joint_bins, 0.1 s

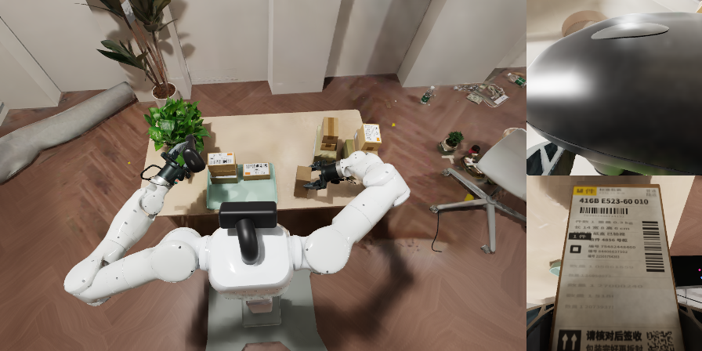R joints 11 -41 -66 -68 -92 31 -60, 426 -221 126, 7 82 -56, -98 16 10, 73. L joints 137 -22 -116 -118 -1 -22 10, 442 257 345, 84 -54 10, -19 -45 -87, 49. Camera -199 -46 1256, 49 1 -87, 0 -100 -2

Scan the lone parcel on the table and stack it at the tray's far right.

139 133 124 112 140 103 134 102 128 128 128 128 128 128 128 14
